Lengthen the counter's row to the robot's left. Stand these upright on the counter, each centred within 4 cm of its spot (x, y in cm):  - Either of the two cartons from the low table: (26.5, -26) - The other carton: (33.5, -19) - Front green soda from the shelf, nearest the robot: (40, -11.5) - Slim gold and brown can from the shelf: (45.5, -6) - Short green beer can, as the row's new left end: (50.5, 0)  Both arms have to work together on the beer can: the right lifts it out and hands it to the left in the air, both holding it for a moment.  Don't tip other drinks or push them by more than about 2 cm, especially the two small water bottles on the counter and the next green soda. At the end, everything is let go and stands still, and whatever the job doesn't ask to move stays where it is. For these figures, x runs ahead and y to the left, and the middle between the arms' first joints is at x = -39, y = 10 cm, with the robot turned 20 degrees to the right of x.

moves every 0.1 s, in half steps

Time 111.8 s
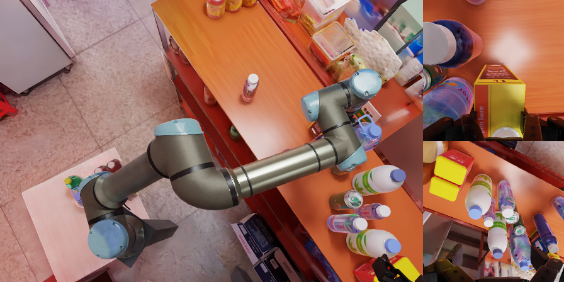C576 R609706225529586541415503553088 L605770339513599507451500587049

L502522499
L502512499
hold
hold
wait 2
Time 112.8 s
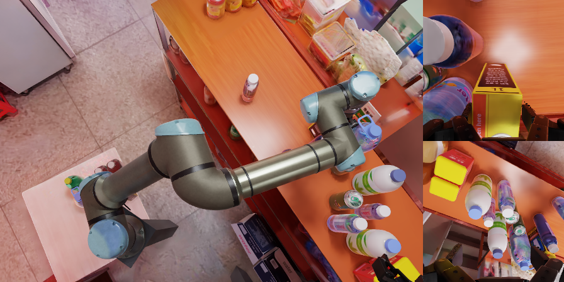C576 R609706225529586541415503553088 L606771339513599507451500587067

L497446500
L497432500
L497436500
L497450500
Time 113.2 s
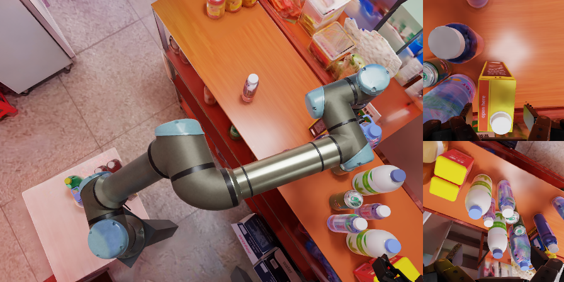C576 R609706225529586541415503553088 L606760339512599507451500587069

L497476500
L498488501
L497502500
hold
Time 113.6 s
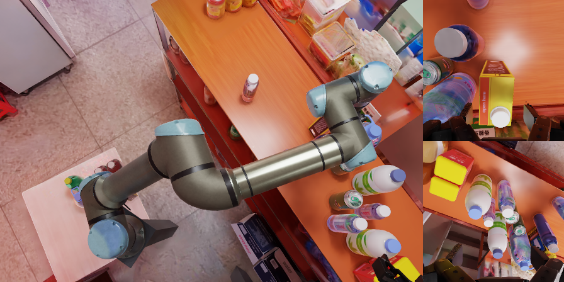C576 R609706225529586541415503553088 L606758339512599507451500587069

L497504500
hold
hold
L470500497498496501509
L441498493498492501509
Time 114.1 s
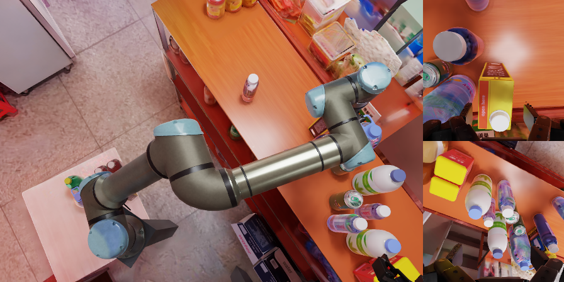C576 R609706225529586541415503553088 L603758338511599507450500587072

L394494490498484501509
L369492489500480500500
L340496487500476500500
L333498488500476500500
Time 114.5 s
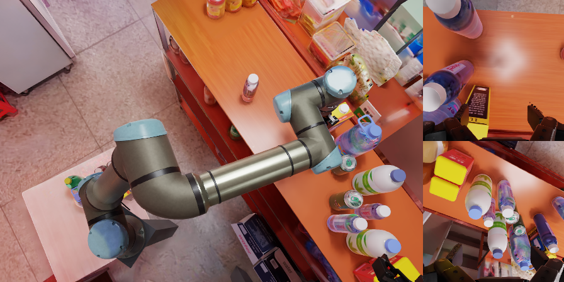C576 R609706225529586541415503553088 L578758336510599508440500580078

L327504489498476501500
L328508491498474501500
L329512493498474501500
L329516493498474501500
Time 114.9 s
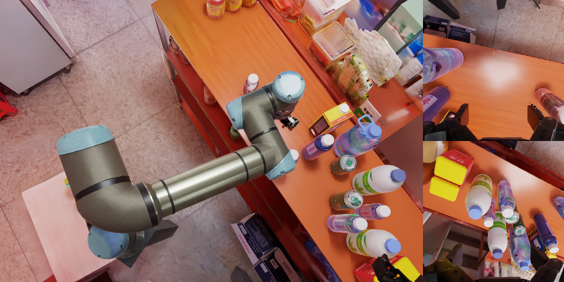C576 R609706225529586541415503553088 L547759334508599508428500569078

L330520494498476501500
L332524496498474501500
L333530498498474501500
L334536499498474501500
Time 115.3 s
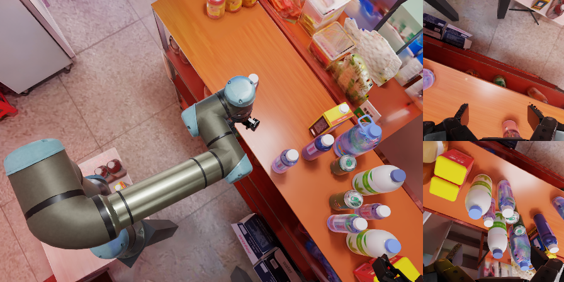C576 R609706225529586541415503553088 L516764333505600508418500557078

L332542500498474501500
L335544504497474500500
L336550505497474500500
L339554506497474500500
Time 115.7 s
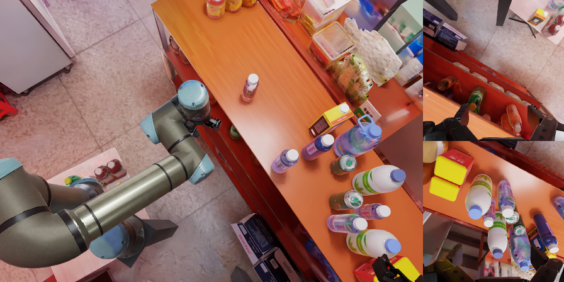C576 R609706225529586541415503553088 L486773334504600508410500543078

L340560507498476501500
L341564509498476501500
L345570511498476501500
L348572511500474500500
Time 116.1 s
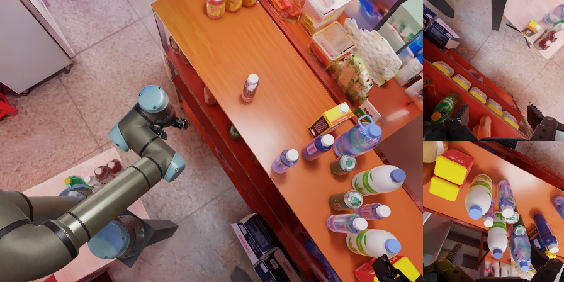C576 R609706225529586541415503553088 L457785336502600507404500528078

L351580512499474498500
L349586510497476500500
L356596506496476501500
L361600502497474502500
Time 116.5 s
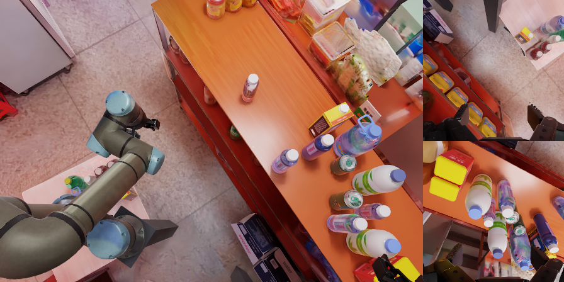C576 R609706225529586541415503553088 L430800338501600506401500512078

L369612496497474500500
L371616492497474500500
L382624484497474500500
L386628479497472500500
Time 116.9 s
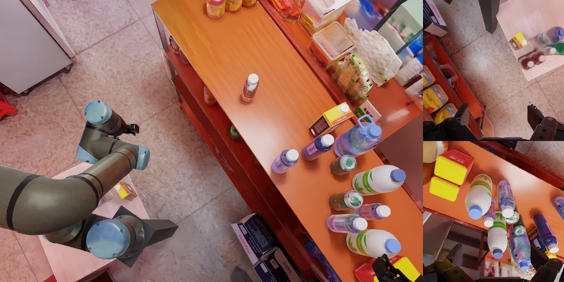C576 R609706225529586541415503553088 L407822336500600505400500496078

L398636472497474500500
L402640467497474500500
L415646461497474500500
L420648457497474500500
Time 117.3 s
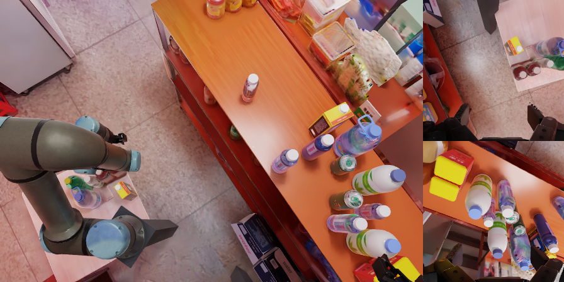C576 R609706225529586541415503553088 L389847330499600504402500479078

L433652452497476500500
L439654453497476500500
L450658448497476500500
L455658444497476500500
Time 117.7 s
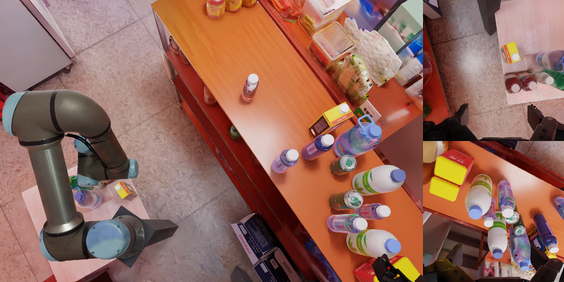C576 R609706225529586541415503553088 L379875321499600502407500464078

L464660440497476500500
L467658437499476498500
L475660434499478498500
L481660432499478498500
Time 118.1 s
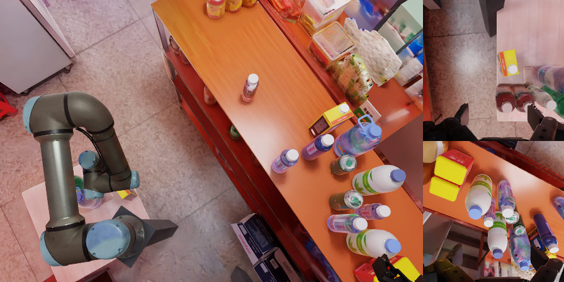C576 R609706225529586541415503553088 L373904310499600501413500451078

L485660432497480500500
L485658432497478500500
L486648436499480498500
L487638441499482498500
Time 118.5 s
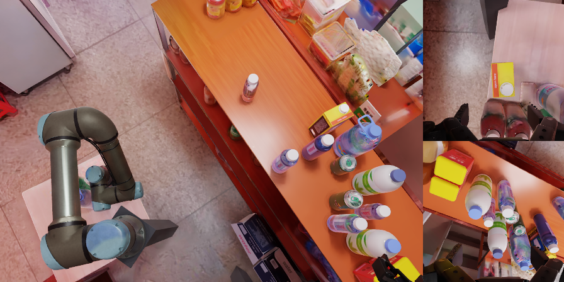C576 R609706225529586541415503553088 L370932299500600500420500440078

L490602455499486498500
L493576466499490498500
L497536482
L500518490
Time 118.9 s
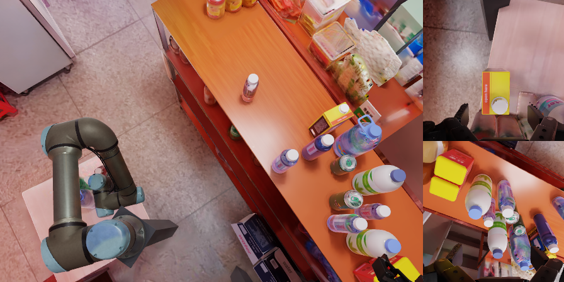C576 R609706225529586541415503553088 L369944293501600500423500436078

L502502496
hold
hold
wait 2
L500526500
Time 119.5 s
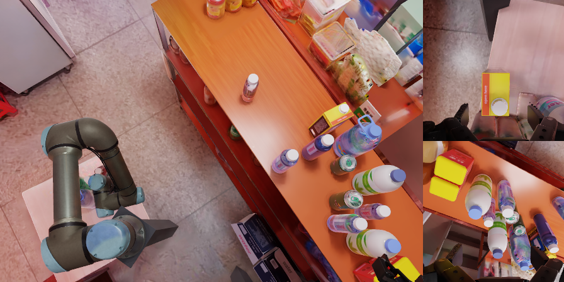C576 R609706225529586541415503553088 L369944293501600500423500436078

L502550499
L502580499500500503500
L503590498
L502580499
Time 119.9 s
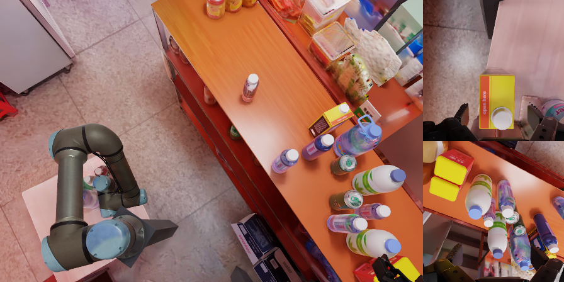C576 R609706225529586541415503553088 L369958293500600500423500436078

L500560497
L500546500
L500544500
L500542500
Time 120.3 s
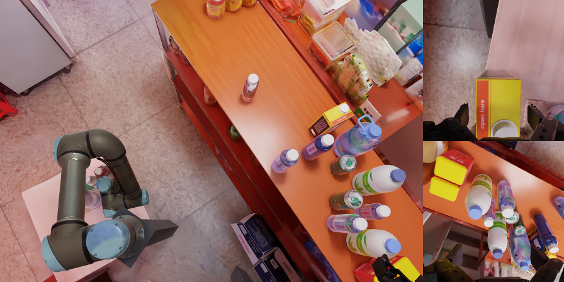C576 R609706225529586541415503553088 L370967293500600500423500436078

L499540498
L499524498
L499510498
hold
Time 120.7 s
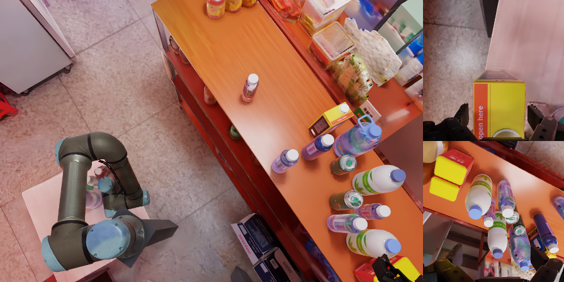C576 R609706225529586541415503553088 L370971293500600500423500436078

hold
hold
L500496500500500500460
L500494500500500500460
L500476500500500500460
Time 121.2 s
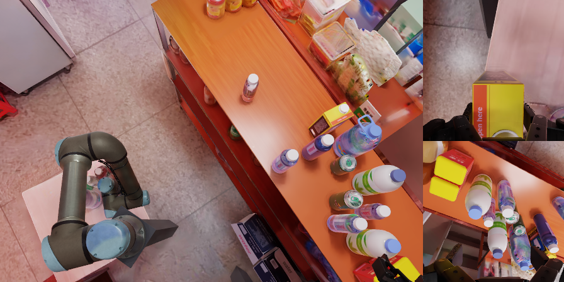C576 R609706225529586541415503553088 L370970292500600499423499436058

L500458503500500500460
L499422506500500500460
L498400511502502499460
L500382517502504499460
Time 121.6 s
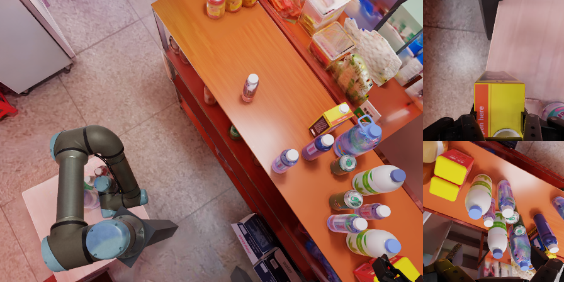C576 R609706225529586541415503553088 L370957292500600499423500436049

L504382522502506499460
L506382528501508502490
L506382535501512502490
L506384543501514502490
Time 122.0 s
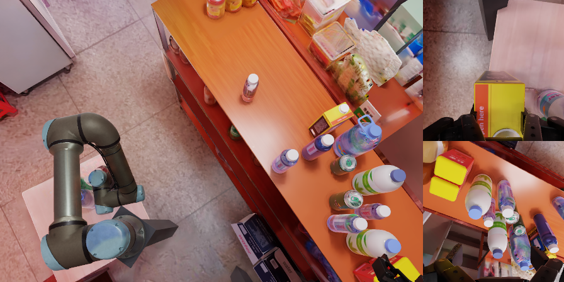C576 R609706225529586541415503553088 L371936297500600499419499441049

L508384546500516500490
L511388549500516500490
L511386549500516500490
L509388550502516499490
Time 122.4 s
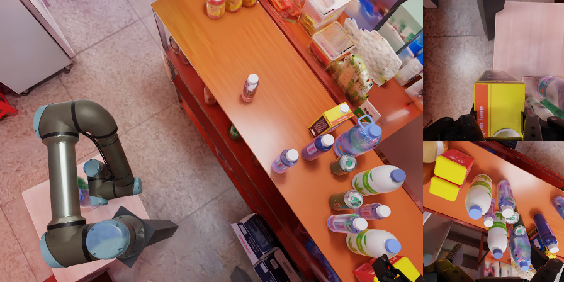C576 R609706225529586541415503553088 L372915305500600499414499449049

L511386549502516499490
L510398545502516499490
L511408542501514502490
L505446524500508500490
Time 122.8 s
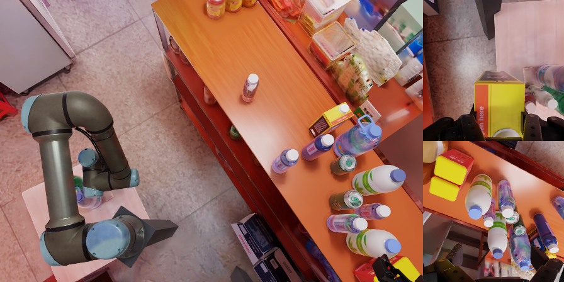C576 R609706225529586541415503553088 L374898313500600500410500457049

L502476513
hold
L501498504
L501498504
L500498503
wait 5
L503476510501504502490
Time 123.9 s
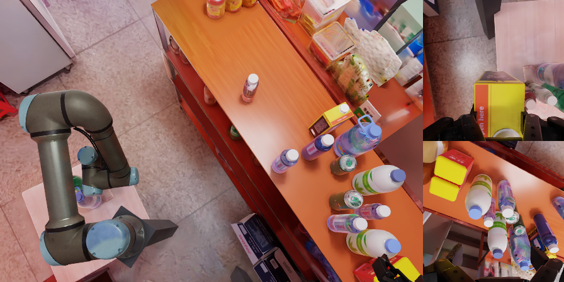C576 R609706225529586541415503553088 L374896314500600500409500458049

L504454519501508502490
L513414535500514500490
L516390543500518500490
L528364552500522500490
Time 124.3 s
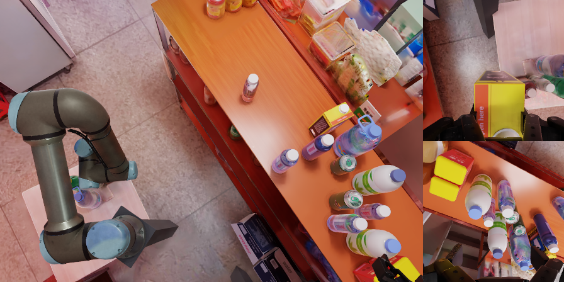C576 R609706225529586541415503553088 L377880320500600500406500466049

L532358551500524500490
L544356550498524501490
L548356546500524500490
L560358543500526500490
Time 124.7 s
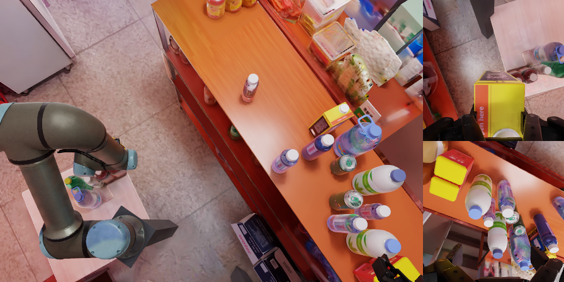C576 R609706225529586541415503553088 L384854329500600500402500481049

L564360537500526500490
L578366533500526500490
L583368529500526500490
L593372526501526502490
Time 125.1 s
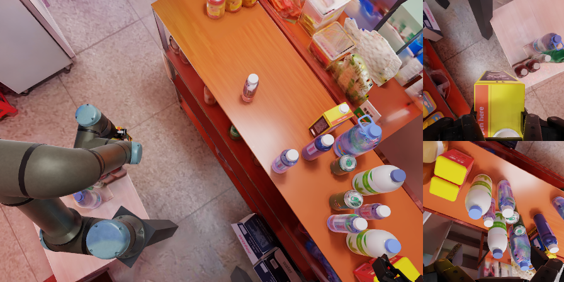C576 R609706225529586541415503553088 L398829335500600500400500497049

L601374523500526500490
L608382516500526500490
L613386512502526499490
L620394505500526500490
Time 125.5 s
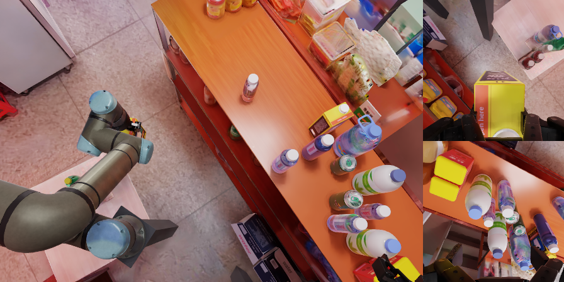C576 R609706225529586541415503553088 L418808337500600500401500514049

L624398504501524502490
L629406498500524500490
L632410495502522499490
L636414490500522500490
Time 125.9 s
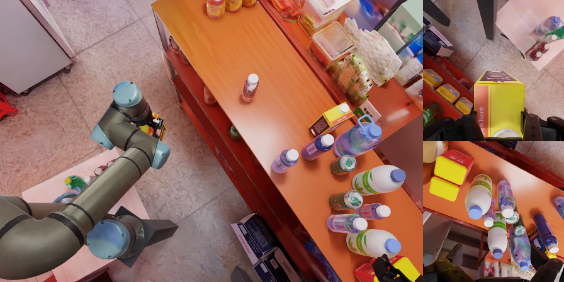C576 R609706225529586541415503553088 L441791337500600500404500529049

L638416489500522500490
L641420487501524502490
L642424488502524499490
L645428492500522500490
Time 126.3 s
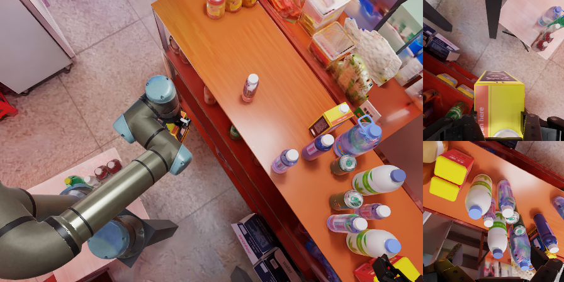C576 R609706225529586541415503553088 L467776334500600501409500542049

L645432496500522500490
L648440499500522500490
L650444503500522500490
L651450507500522500490
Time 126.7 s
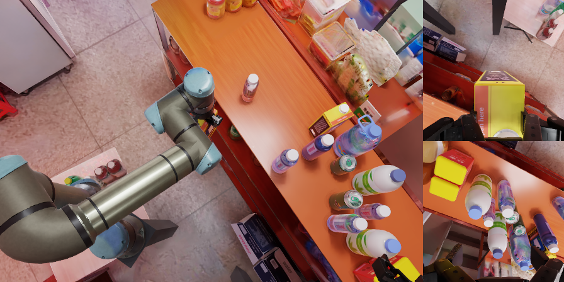C576 R609706225529586541415503553088 L494765335500600501416500555049

L655454509500522500490
L655464513500522500490
L656468518501522502490
L657476522501522502490
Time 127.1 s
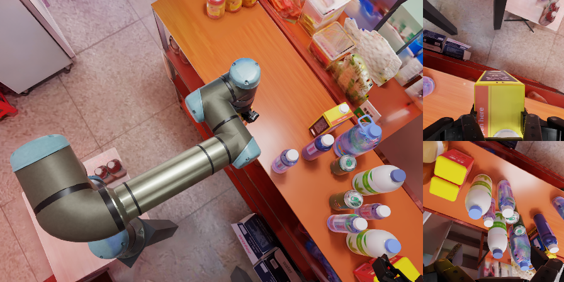C576 R609706225529586541415503553088 L522758337500600501425500566049

L658480527501522502490
L657490532498520501490
L658494534500520500490
L656502538500518500490
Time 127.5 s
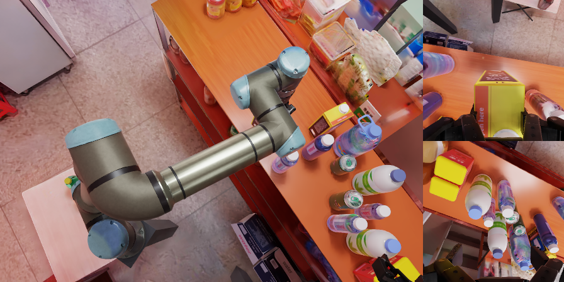C576 R609706225529586541415503553088 L551755343501600501434500575049

L655508541500520500490
L653516547500518500490
L651520549500518500490
L640534547500516500490
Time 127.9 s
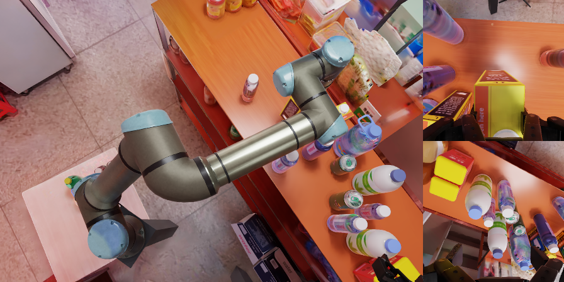C576 R609706225529586541415503553088 L578758351501600501442500582049

L629548545498514501490
L583564529498510501490
L546568516
L508560501
